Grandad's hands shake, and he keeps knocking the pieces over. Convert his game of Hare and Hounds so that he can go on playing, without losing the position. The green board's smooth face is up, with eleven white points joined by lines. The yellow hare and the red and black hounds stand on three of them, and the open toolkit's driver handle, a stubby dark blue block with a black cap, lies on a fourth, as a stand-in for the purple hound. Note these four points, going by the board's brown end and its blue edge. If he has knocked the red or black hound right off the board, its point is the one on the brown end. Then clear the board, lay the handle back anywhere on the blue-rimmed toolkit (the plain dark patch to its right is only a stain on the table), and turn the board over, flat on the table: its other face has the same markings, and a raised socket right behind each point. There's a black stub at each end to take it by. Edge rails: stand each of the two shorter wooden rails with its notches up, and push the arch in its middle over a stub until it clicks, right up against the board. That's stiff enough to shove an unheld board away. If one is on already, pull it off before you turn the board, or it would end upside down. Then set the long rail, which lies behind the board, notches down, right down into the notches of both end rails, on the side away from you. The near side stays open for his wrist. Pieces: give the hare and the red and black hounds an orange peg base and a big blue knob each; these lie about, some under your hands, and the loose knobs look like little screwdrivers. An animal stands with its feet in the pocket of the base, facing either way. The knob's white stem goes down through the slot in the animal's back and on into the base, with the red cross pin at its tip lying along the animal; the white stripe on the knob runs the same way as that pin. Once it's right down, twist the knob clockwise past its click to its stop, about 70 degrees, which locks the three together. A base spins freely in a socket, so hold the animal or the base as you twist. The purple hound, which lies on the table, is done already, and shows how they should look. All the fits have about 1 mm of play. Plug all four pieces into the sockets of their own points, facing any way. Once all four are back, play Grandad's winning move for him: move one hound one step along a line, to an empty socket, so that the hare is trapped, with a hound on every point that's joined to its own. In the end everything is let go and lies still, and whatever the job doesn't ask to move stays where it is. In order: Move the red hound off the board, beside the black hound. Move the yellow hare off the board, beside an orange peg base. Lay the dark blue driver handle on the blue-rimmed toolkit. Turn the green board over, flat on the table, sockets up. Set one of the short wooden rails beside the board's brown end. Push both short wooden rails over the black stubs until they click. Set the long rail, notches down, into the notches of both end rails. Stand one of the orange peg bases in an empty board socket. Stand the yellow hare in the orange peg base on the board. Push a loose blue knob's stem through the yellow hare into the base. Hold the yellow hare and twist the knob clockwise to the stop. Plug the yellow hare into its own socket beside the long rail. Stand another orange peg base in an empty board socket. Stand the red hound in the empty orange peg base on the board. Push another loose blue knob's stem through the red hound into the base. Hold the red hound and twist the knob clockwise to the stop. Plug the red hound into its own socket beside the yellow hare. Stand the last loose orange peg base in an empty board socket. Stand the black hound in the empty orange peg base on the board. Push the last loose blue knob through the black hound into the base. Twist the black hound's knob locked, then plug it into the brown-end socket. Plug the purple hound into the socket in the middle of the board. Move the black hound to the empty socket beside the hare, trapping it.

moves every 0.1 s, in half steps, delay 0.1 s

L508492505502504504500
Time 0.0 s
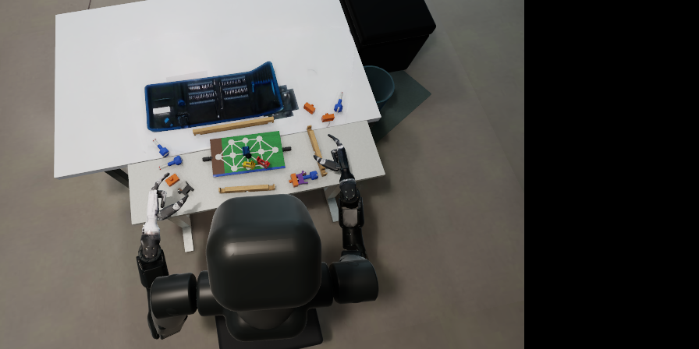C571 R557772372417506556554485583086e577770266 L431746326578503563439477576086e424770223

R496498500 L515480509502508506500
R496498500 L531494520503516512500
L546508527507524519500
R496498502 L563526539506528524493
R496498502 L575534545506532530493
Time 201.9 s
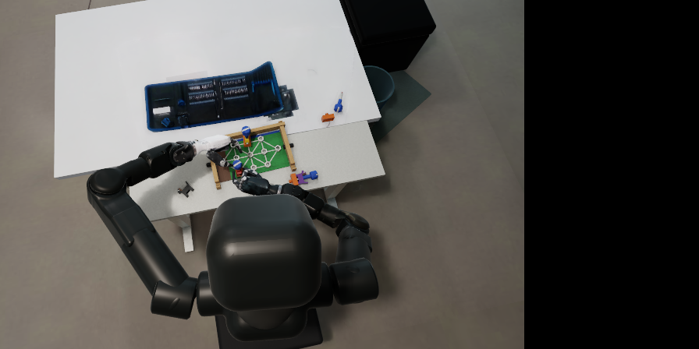C571 R481772349450546573413475457035e577760294 L476756355565565461552499585051e400697311

R508492503503498484500 L500492528521518517500
R509502511505498482500 L511498519532518528500e515486513
R505502510505500488500 L516490499532510536505e508468505
R500494506 L517482485530500536505
R498494502 L516486475524498534500
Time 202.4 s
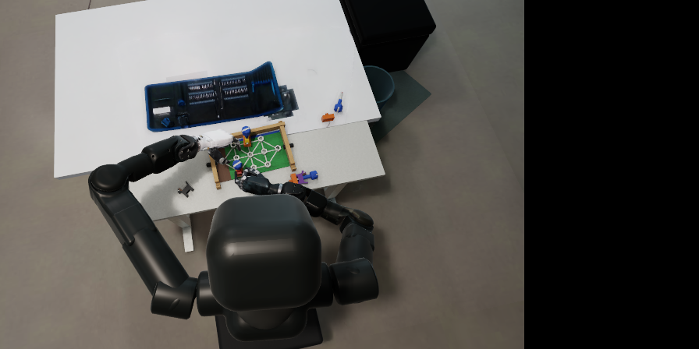C571 R483773350455551573411484457036e579758296 L475758358543585471560497580052e402694312

R498496500 L514494475518498529500
R498496500 L511496485511500515500
R498496500 L513494493504502502500
L506496500
L504498502
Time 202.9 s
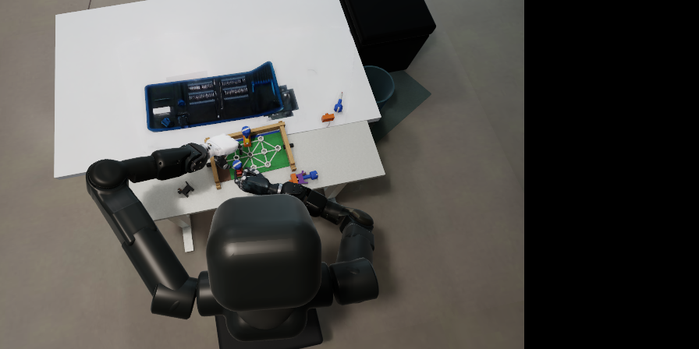C571 R482772350455551574411484457036e579758296 L477757354529594481559498581052e404687313

L504498502
L504498502
L504498502
hold
hold
hold
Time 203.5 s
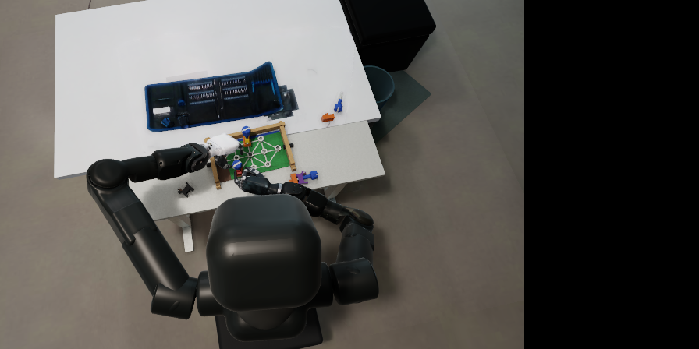C571 R482772350455550574411484457036e579758296 L477757354529594481559498581052e404687314

hold
R496490496508506503500
R493482491518512503500
R491498489522516508500
R487524489524518508500
R491530491510512505500 L498494496514508499500e500480498
R493518489 L498488494526516500500e495478492
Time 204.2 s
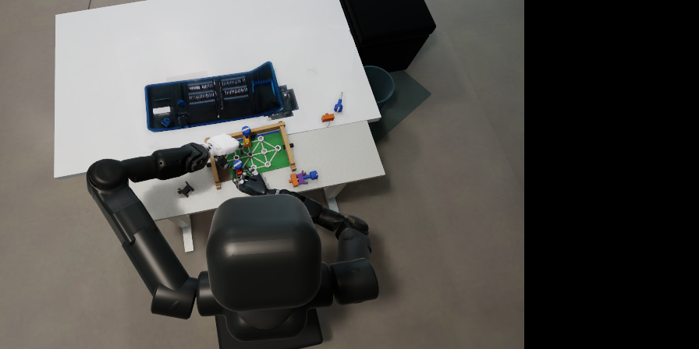C571 R482771350464534587407491465036e576762292 L477757355530594483559496580052e404687314

R496502496e501496508 L497490486534524502500
Re505492514 L497494488540524499500
L493504485540524499500
L491512483538522501500
L493512483538522501500
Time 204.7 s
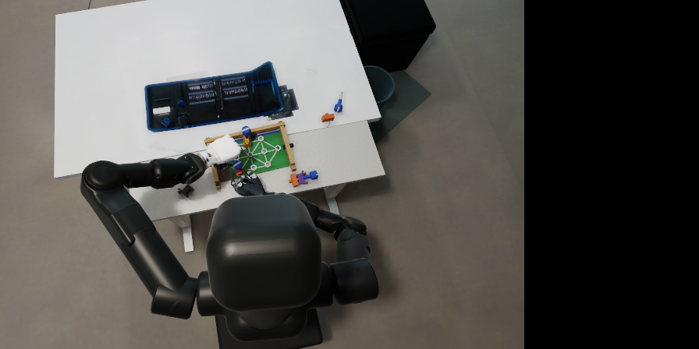C571 R481773348464535587407489466036e575763291 L478754353530595511575470559052e402687312

L495512484538524503500
L493512483538522505500
L493510485538522505500e470548476
L493508489515512513500e479526483
L490508495492500522500
